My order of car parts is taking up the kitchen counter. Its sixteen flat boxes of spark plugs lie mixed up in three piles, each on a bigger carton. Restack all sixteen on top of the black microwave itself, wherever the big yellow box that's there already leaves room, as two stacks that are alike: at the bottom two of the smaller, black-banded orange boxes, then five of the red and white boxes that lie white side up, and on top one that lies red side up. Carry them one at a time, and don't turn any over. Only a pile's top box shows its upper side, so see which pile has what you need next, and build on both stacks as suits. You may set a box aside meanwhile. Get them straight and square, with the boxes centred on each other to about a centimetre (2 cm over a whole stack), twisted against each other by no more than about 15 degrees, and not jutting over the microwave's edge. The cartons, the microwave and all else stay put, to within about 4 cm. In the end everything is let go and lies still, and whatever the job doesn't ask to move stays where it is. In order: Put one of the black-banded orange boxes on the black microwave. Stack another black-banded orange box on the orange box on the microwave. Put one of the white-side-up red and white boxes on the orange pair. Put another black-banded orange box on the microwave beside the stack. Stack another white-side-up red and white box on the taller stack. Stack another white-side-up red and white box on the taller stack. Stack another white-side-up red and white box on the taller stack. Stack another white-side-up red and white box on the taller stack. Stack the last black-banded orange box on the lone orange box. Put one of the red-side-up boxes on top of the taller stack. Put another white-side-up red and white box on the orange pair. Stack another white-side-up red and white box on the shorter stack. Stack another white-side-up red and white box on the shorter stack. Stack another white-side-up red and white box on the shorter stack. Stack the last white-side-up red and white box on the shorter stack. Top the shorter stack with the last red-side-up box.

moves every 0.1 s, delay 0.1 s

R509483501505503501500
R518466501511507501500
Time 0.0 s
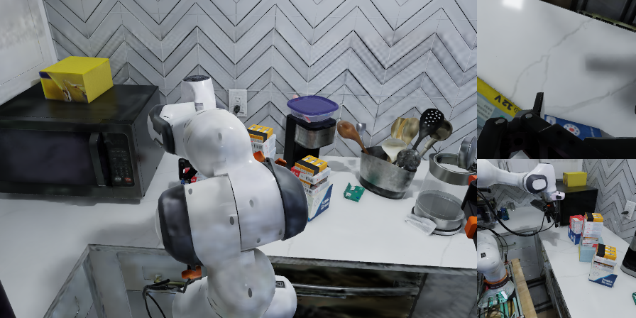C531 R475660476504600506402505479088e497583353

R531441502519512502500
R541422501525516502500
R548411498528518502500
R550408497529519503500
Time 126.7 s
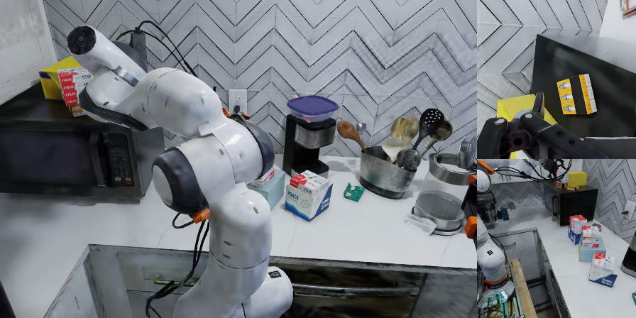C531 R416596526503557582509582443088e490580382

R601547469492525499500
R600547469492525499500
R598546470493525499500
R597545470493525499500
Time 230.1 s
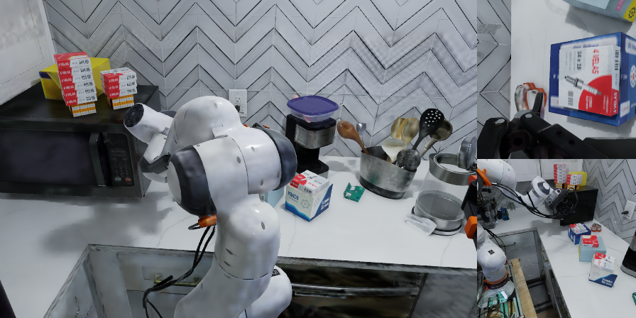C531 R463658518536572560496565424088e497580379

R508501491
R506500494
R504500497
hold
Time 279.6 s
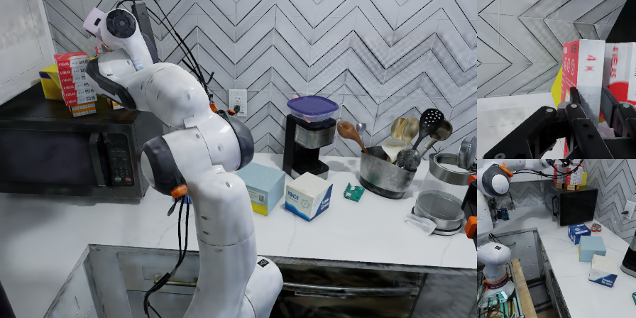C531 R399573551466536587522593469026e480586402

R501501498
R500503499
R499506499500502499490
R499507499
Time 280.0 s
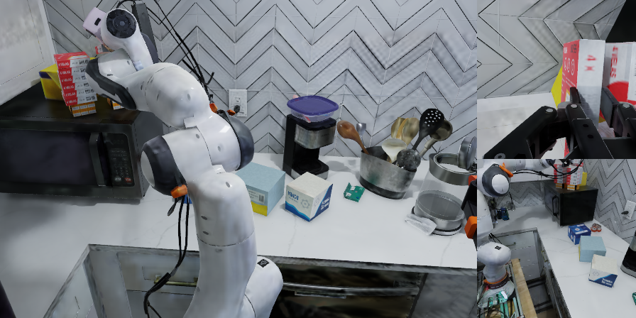C531 R399573551466536587521593469026e480586402

R499508499
R502507497500501498528
R505506496500500498528
R509505490500500498528
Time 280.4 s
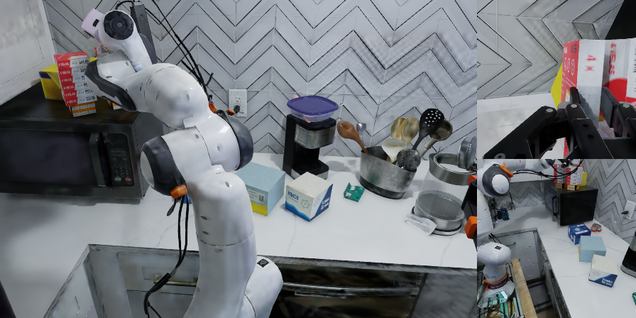C531 R398574550467537587520593469029e480586402

R512505484500500498521
R519504483500500498512
R525504483
R521506487
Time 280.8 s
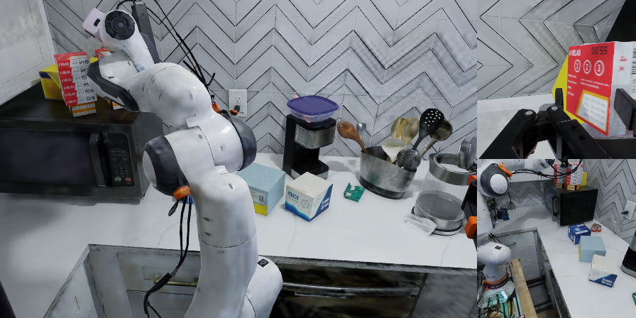C531 R400572549467536587520593470054e482585400

R514509492
R502512502
R494513511499499497500
R490512515499499497500
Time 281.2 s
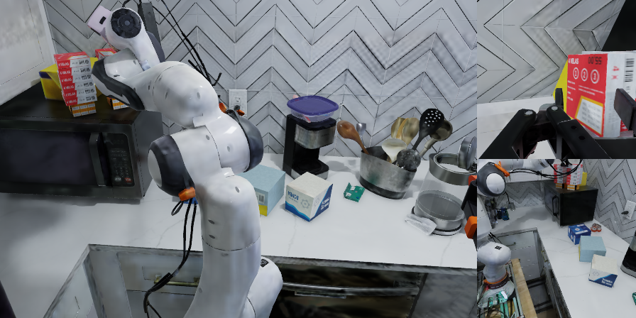C531 R404571548467536588519593469054e484584398

R489510519500499497500
R492507516500499497500
R496506513500500497500
R500504510500500496500
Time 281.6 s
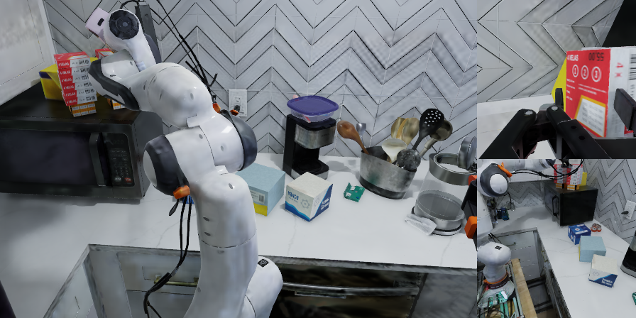C531 R401573550467536587519593468054e481585401

R502504507500500496500
R502505506500500496500
R503506506500500497500
R502506505
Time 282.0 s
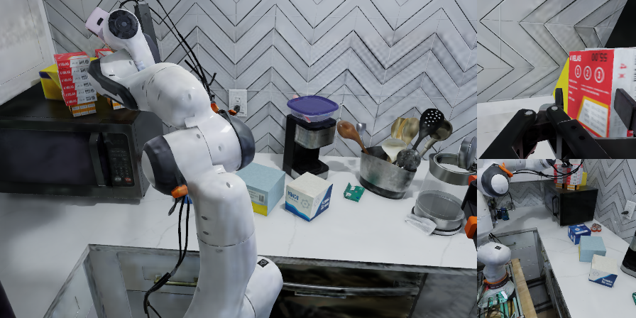C531 R401573551467536587520593469054e480586402

R501505503
R499503501
R498502499
R498501498
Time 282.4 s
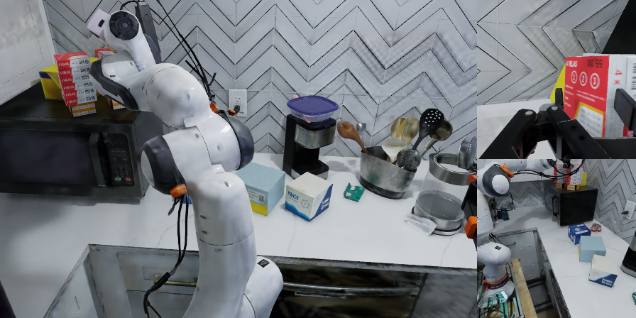C531 R402574553468536587521593469054e480586402

R499500498
hold
hold
hold
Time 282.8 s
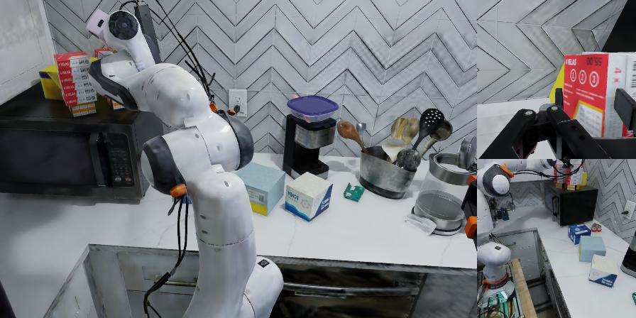C531 R401574553468537587521593469054e480586402

hold
R505498492
R509497485
R518489471500500500534
R526483457499500499534
R525469457498500500531
R521457461498500500522
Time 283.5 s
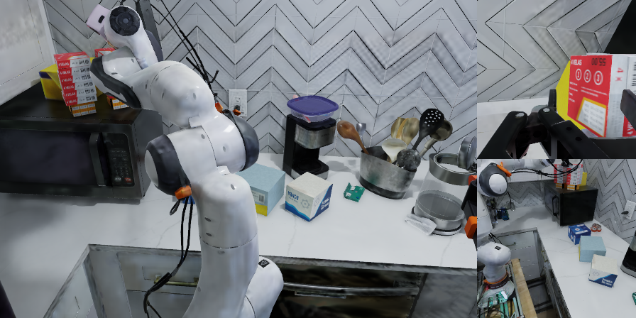C531 R404569548468536588522593470070e483585399

R521458459498500500513
R522462458499500500505
R521474460
R521483462
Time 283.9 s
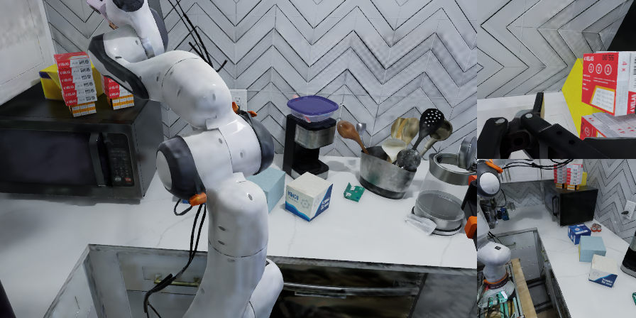C531 R410555537467536587521593469087e490582392

R515496473
R510505482
R505510490
R503511494
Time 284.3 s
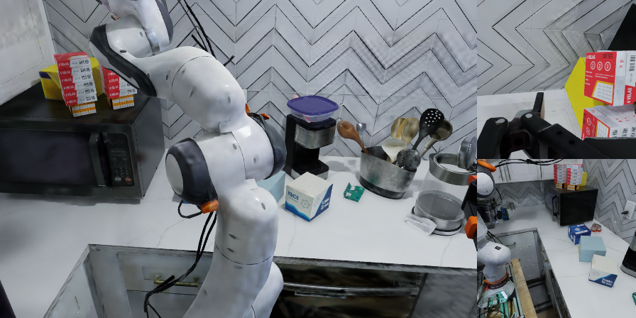C531 R414550531467536587521593469087e494581388

R502510495
R502508494
R502505494
R502503495
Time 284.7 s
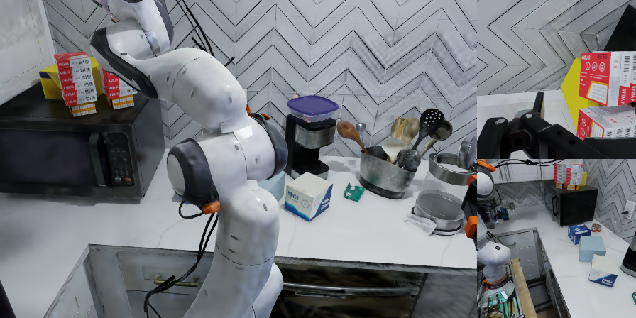C531 R414552530468537587522592469087e495581387

R502501498
hold
R500499502
R499499502
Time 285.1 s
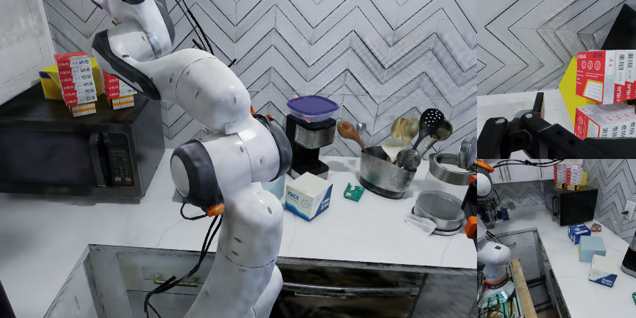C531 R415553529468538587522592468087e496580386

R498498502
R498498502
R498498502
R499498502
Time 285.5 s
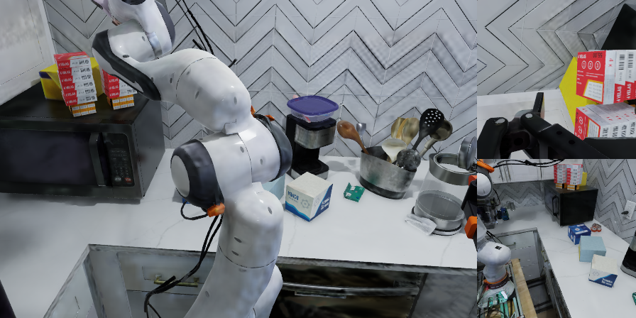C531 R415552529468538587521592468087e497580386

R499499502
R499500502
R499500502
R499500502
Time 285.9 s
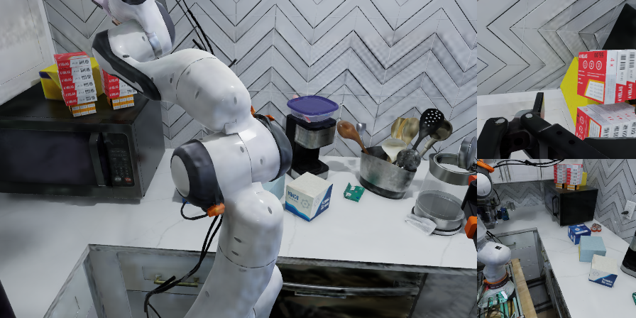C531 R415552529468537587521592468087e496580386

hold
hold
hold
hold
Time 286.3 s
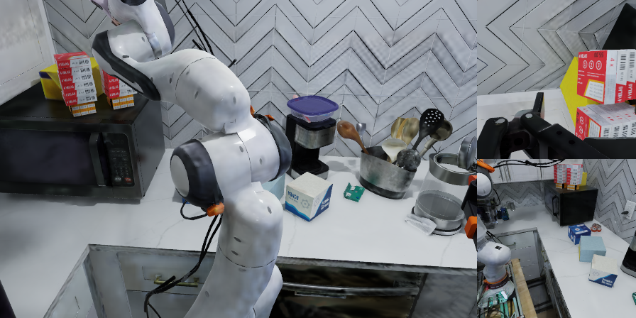C531 R415552529468537587521592468087e496580386

hold
hold
hold
hold
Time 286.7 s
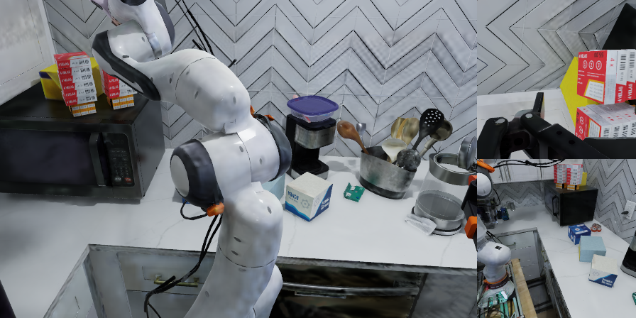C531 R415552529468537587521592468087e496580386

done
